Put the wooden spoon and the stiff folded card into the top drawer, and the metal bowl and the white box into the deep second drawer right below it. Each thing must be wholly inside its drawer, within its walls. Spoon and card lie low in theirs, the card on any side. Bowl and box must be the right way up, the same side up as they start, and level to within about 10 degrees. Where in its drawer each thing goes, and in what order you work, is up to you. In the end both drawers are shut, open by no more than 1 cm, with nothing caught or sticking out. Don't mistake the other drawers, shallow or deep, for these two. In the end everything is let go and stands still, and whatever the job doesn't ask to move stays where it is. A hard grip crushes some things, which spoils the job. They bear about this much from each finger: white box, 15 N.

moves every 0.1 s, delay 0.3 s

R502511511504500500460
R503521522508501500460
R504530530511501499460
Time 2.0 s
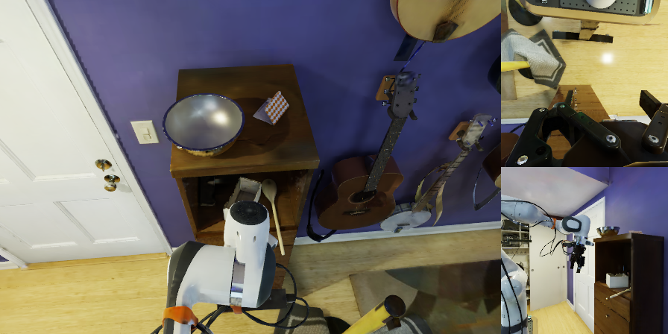C552 R494707306492599485401491490087e489636198

R506535533512501499466
R506536534512501499476
R507535534513501500486
R508535534513501500500
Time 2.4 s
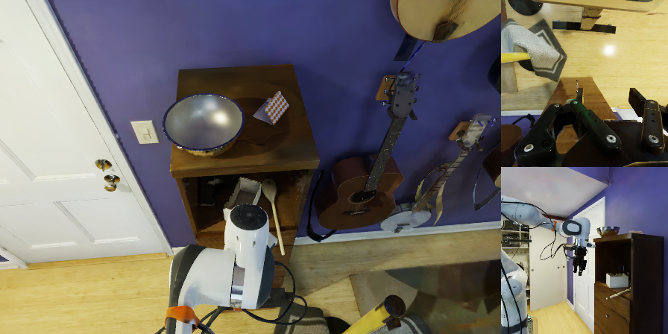C552 R494712312493599492401492490059e489636199

R508535534513500500500
R507534534513500500500
R506534535513500500500
R506535535513500500500
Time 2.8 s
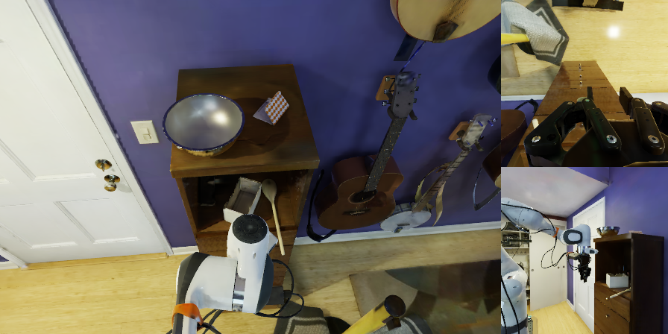C552 R496723323494600505401494491039e489635202

R505534535513499500500
R505535535513499500500
R504535536513499501500
R503533534512499501500
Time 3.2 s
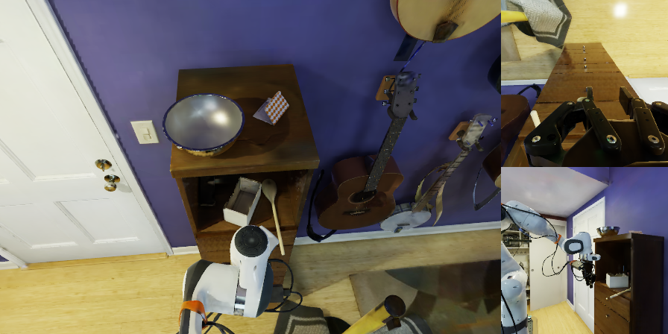C552 R498733333495598518400497492039e489633208

R502525526509499501500
R501521523508499500500
R501516521508499500500
R501514519507499500500
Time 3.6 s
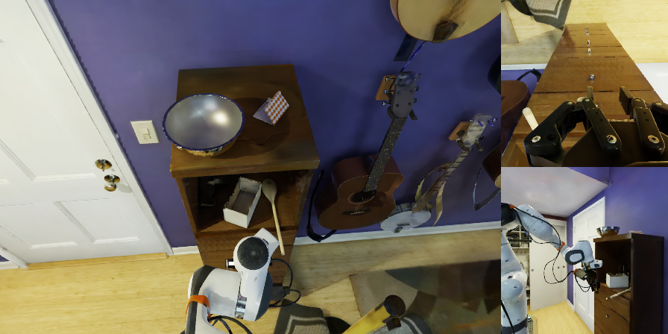C552 R500743342496595531400498492039e490631217

R501513516506499501500
R502512514505499501500
R502510512505499500500
R502508511504499500500
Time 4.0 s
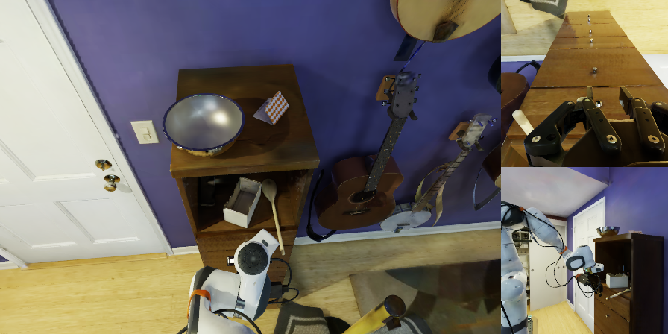C552 R500748348497593537400499492039e490631224

R501507510504499500500
R501507510504499500500
R501506510504499500500
R501504508503499500500
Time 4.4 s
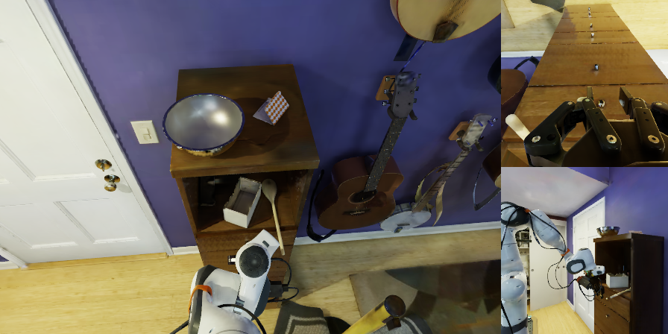C552 R501751351496592540400499492039e490631229

R501502506
R501500504
R501499504
R501498504
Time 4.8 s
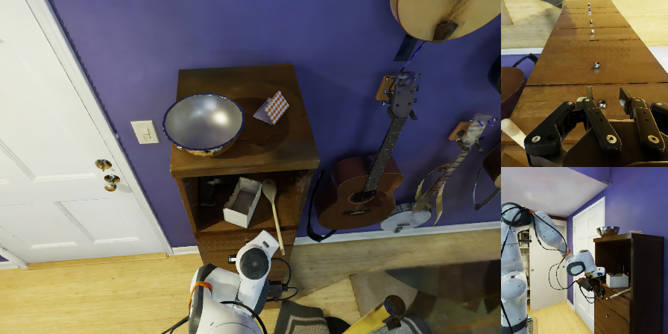C552 R501753352496591542400499493039e491631232

R501499503
R501500502
R500500502
hold
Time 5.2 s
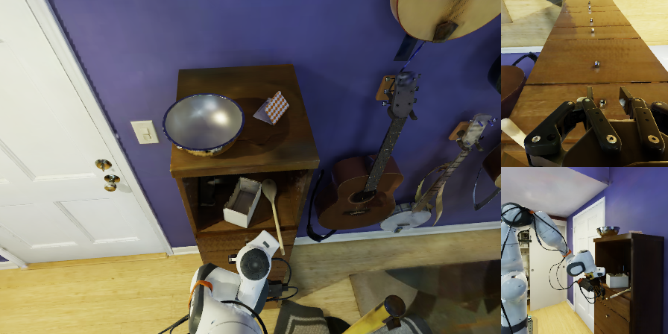C552 R501753353496590543400499492039e491631233

hold
hold
hold
hold
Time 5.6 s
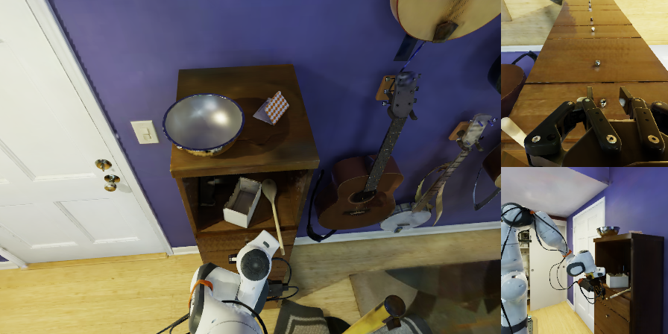C552 R501753353496590543400499492039e491631234

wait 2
R498508512
R496516525
R497516524
R497522531
R498525535
R499519529
R501513520
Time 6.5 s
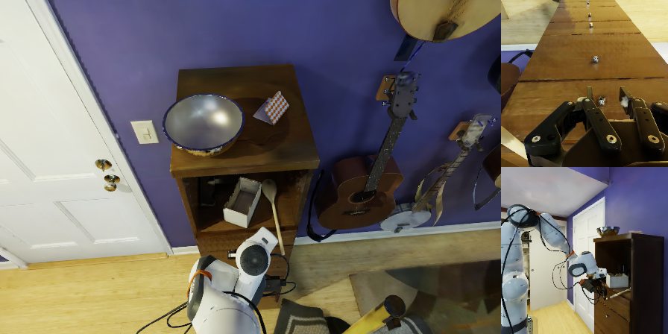C552 R499756358495590544400498492039e489632240

R502506511
R502501505
R501498502
R500497501501500500460
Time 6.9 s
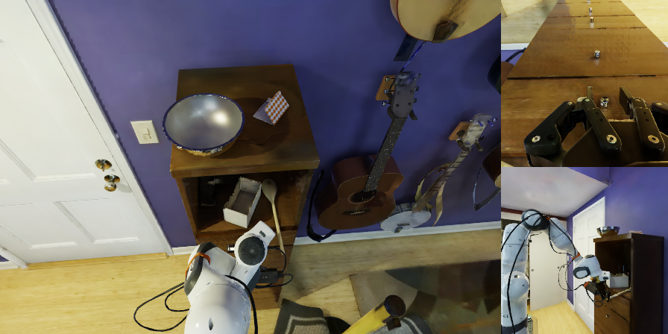C552 R499761365496590543400499492039e486634250

R500498500501500500460
R500499499500500500463
R499499499500500500474
R499499499500500500483
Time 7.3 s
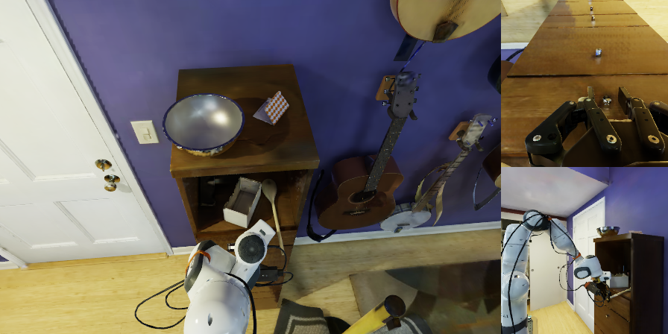C552 R499761366496590543400500492026e486635251

R500499499500500500488
R500499499500500500488
R500499499500500500488
hold
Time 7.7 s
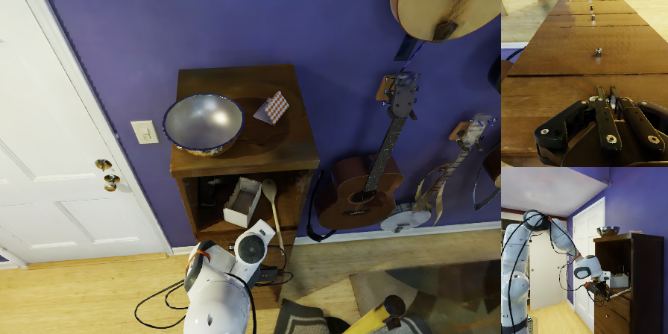C552 R499761366496590543400499492012e486635251

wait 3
R501499484498500500490
R503500469497500499490
R503500461496500500490
R504500449495500502490
R504500442493500505490
R504499444493500506490
R504499441491500511490
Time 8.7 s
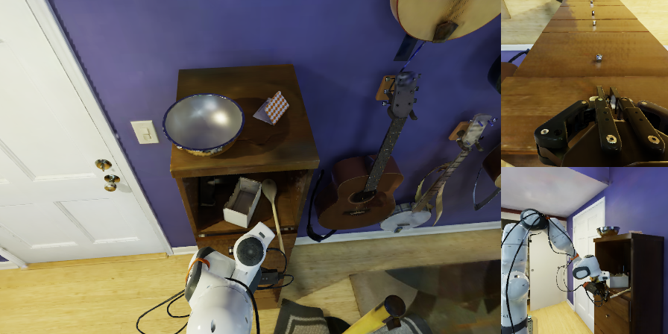C552 R499761362497591542400501491012e487634248

R504499440491499516490
R503499448492499515490
R503499448492498519490
R503499447492498521490
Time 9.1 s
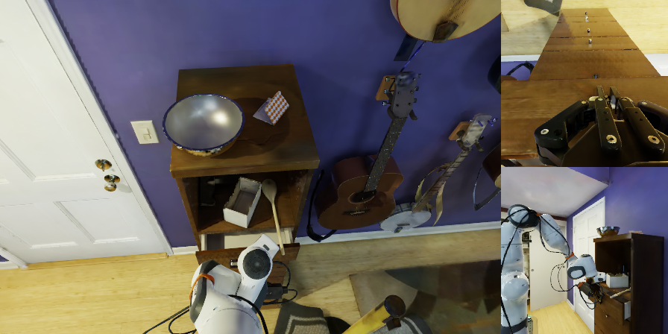C552 R500761349492593536401495491012e491632238

R502499458494499518490
R503499456494499519490
R503498454494499520490
R503498461495499517490
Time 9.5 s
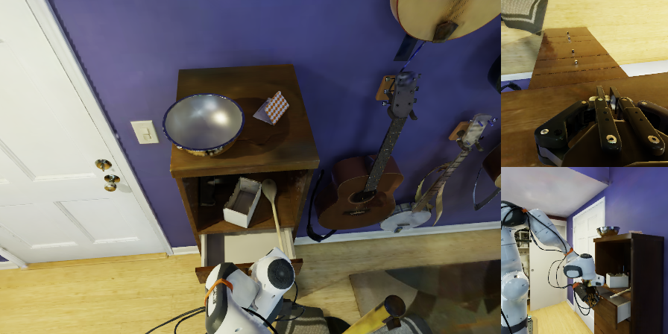C552 R501761335476593527403478490012e496631227

R503498461495499517490
R503498465496500515490
R503498467496500514490
R503499471497500513490
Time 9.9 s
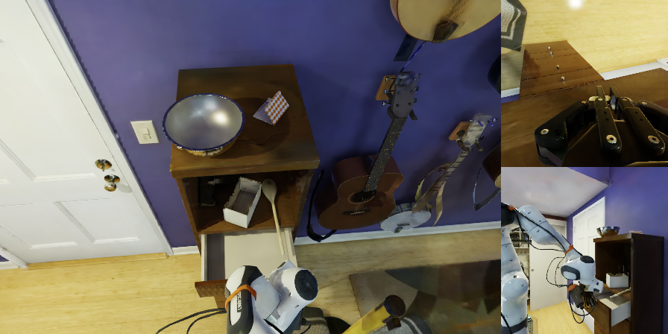C552 R501761324461590521408462491012e499632220

R503499475498500509490
R503499479499500506490
R503499482500501504490
R503499483
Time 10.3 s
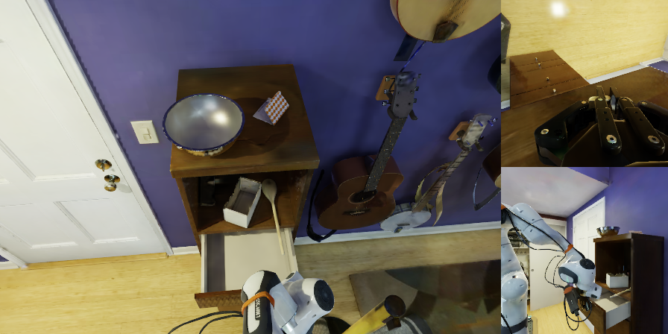C552 R502761315449585516414450492012e501633216

R503499482
R503499482
R503499481
R503499484
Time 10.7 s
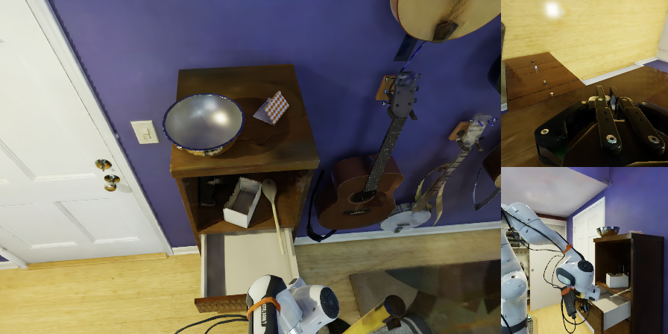C552 R502761312448584517415448493012e501633214

R502499487
R502499490
R502499492e496500498
R502499493e496500499
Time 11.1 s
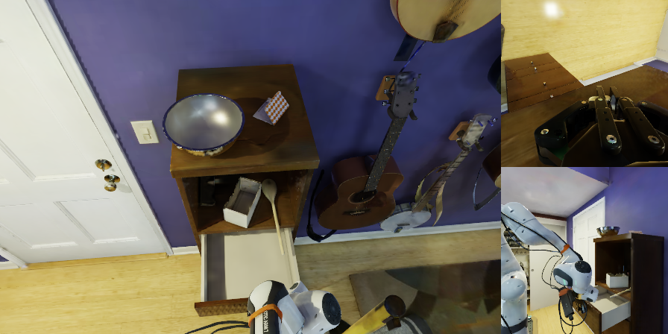C552 R502761309448583517415448493012e501634211

R502499493
R502499494
R502499496
R502499499
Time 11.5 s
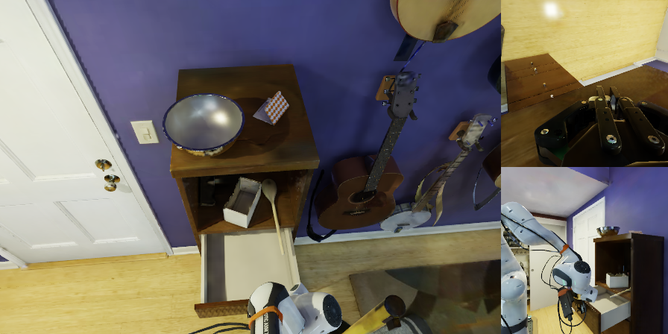C552 R502761309447583517415448493012e501634210

hold
R501499501
R501499502
R501499502
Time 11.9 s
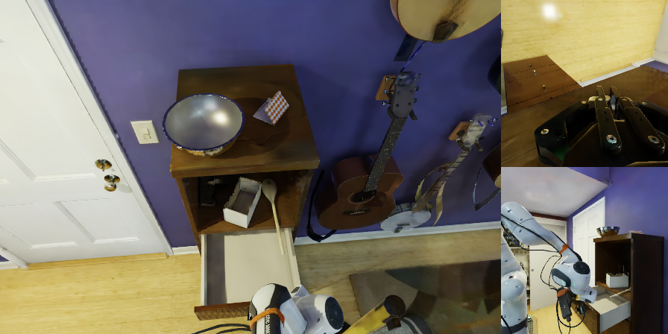C552 R502761307446583516416447493012e500634210

R501499502
R501499502
R501499502
R501499502
R501499502
R501499500500500500523
R501500498500500500523
R507479496500500500522
R509459493500499500513
R511441492
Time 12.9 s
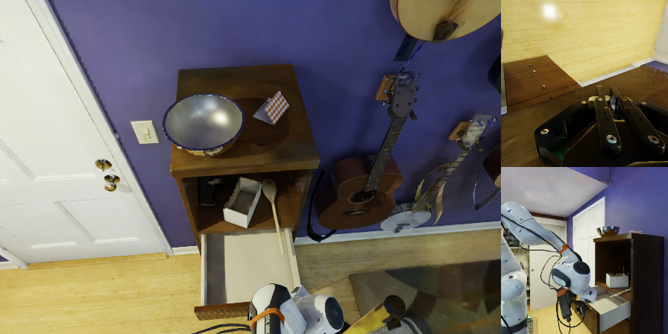C552 R503761307447583516416447493017e500634209

R511431492
R511429493
R510430494
R511442511501501497510
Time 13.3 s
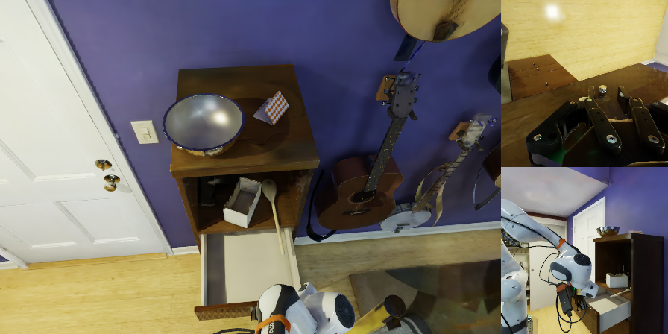C552 R508750306448584516415448491035e497635202

R512453528502501493510
R508474541502501490508
R504491547501500490500
R503503551501500490500
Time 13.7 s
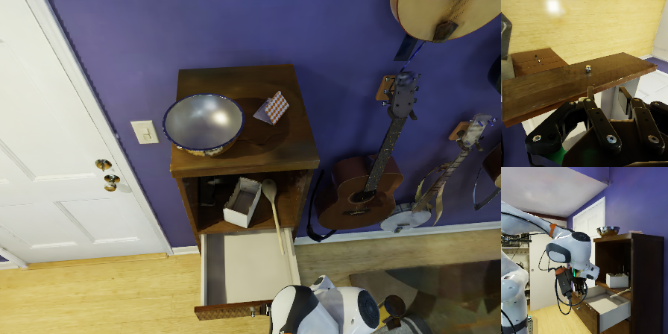C552 R514729306450584520414450491041e494639192

R503511554502500490500
R504513556502500489500
R503513555502500489500
R503512556502501489500
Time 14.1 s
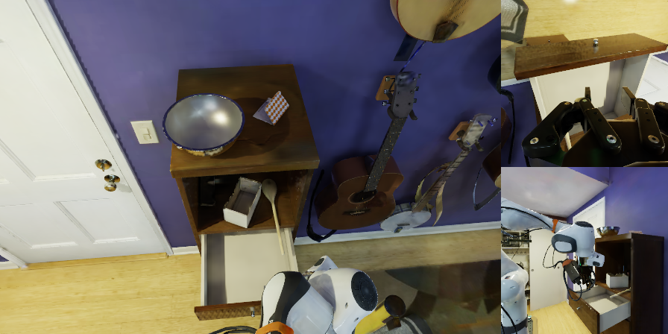C552 R518722317460588526409461489045e493638194

R503511557502501489500
R503512556502501490500
R503512557503501490500
R504513557503501490500
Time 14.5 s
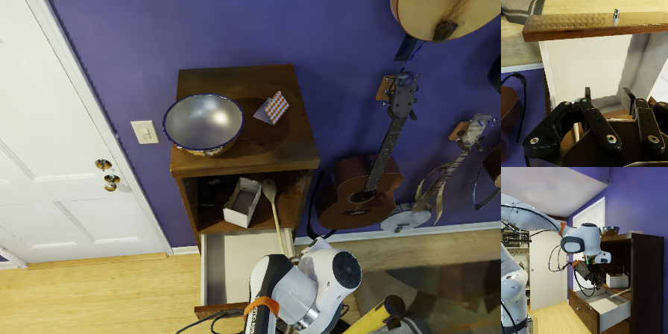C552 R521723331471590531404473487045e495635204

R503513554503501490500
R500513542501501493500
R498513537500501494500
R498512533500501494500
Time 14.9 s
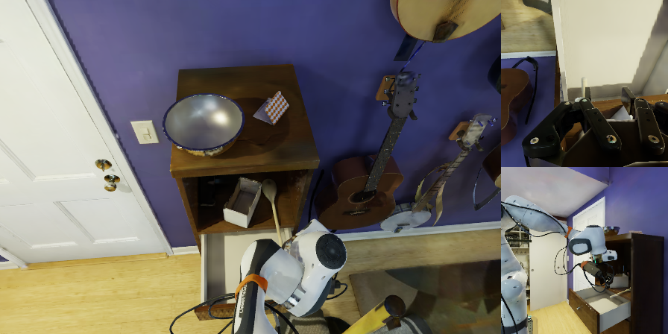C552 R524724345481591537402485486045e495632213

R498511531501501495500
R496511529500501496500
R495512526500501496500
R494512523500501497500
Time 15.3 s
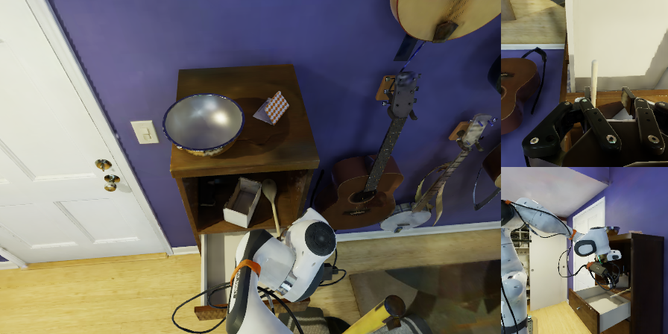C552 R526724354488591540401493486045e494631221

R494512521
R494511520500501498500
R494511520
R493511519500501498500
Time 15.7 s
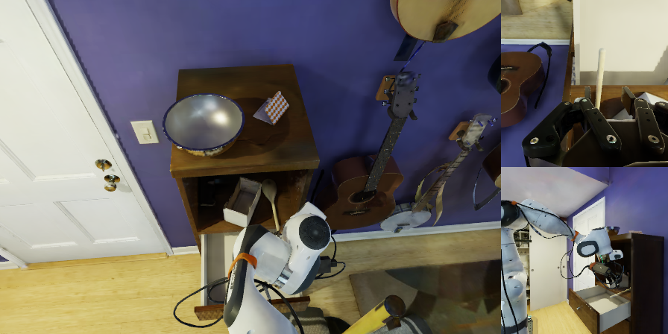C552 R527724358492591542401497486045e494631225

R492512516
R491512513
R491511511
R491511510
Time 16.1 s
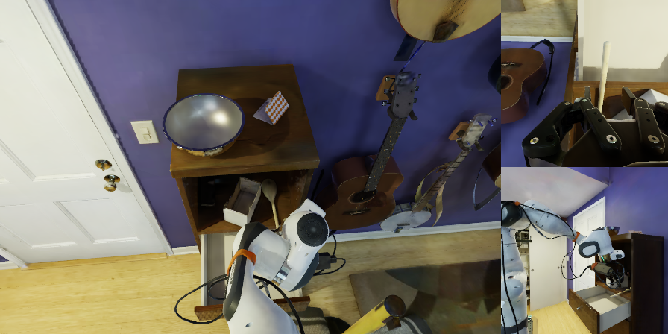C552 R528724361494590543401499487045e494631227

R491510509
R492510508
R496507506
R499504503
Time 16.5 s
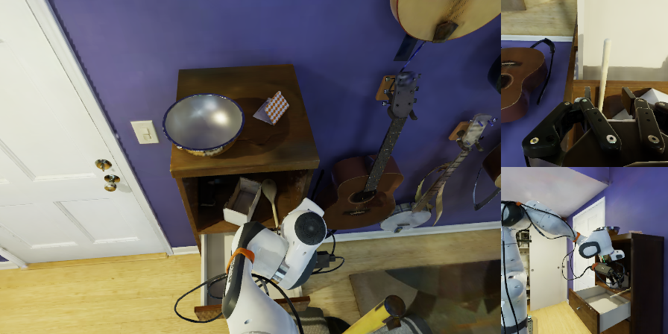C552 R527725362494590543401500487045e494631229

hold
R502499499
R501498498
R500498498
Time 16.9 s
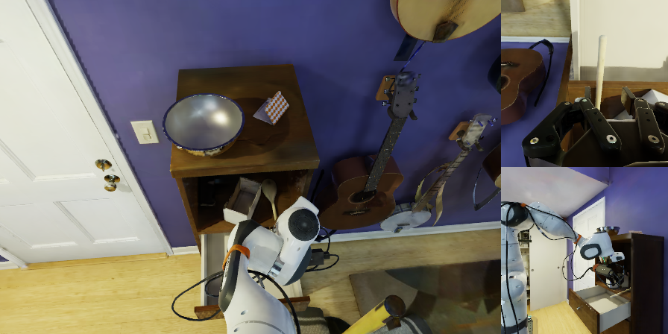C552 R525728365494591542401500487045e494631232

R499499498
R498499498
R498499498
R499499498
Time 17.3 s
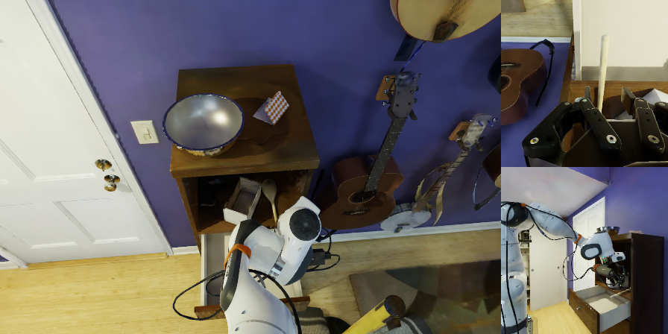C552 R526728365495591542401500488045e494631232

R499499498
R499499498
R499512504
R498525510500498500500
R498526510
R499532515
R500533516
R501532517
R502527515
R503518512
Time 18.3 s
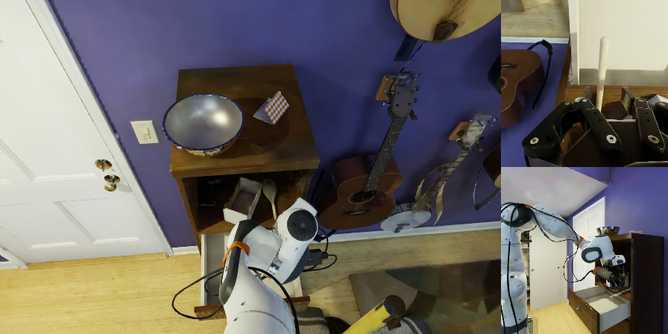C552 R525733366494591541401500487045e493632236

R504510510
R504505509
R503503508
R502503507501499500460
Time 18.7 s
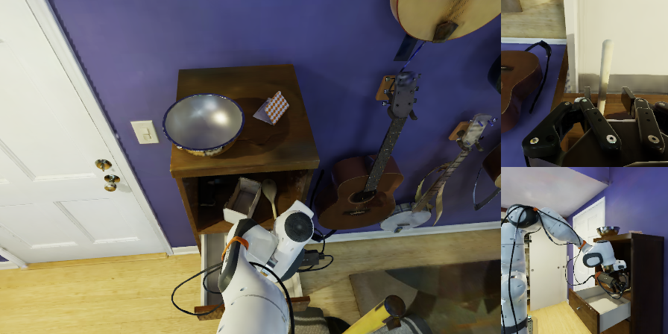C552 R525740369494591541401500487045e493633242

R502504506501499500460
R502504506500499500460
R502504504500499500468
R501502503500500500478
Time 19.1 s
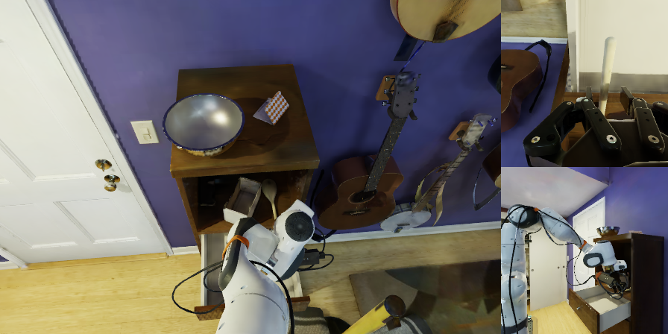C552 R525740369494591541401500486036e493633243

R501501501500500500488
R500501499500500500489
R500501499500500500489
hold
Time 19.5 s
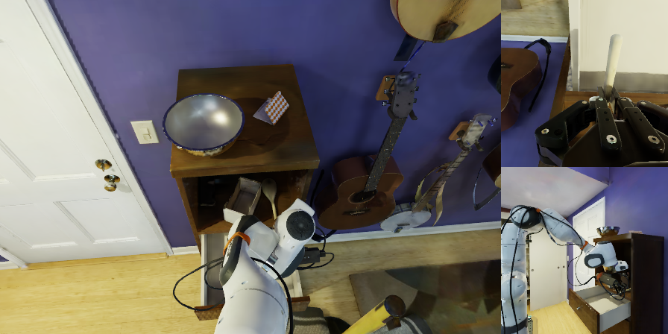C552 R525741371494591542401500486011e492633245

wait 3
R500488499500503500490
R500476499500506500490
R500476499500506500490
R499478497500504500490
R497484495
R497489494
R497491493
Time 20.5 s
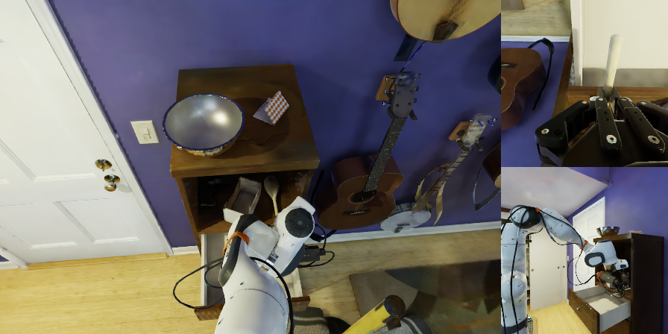C552 R526737372496590543401501489011e492633244

R497491493
R496492494
R497494495
R498497496
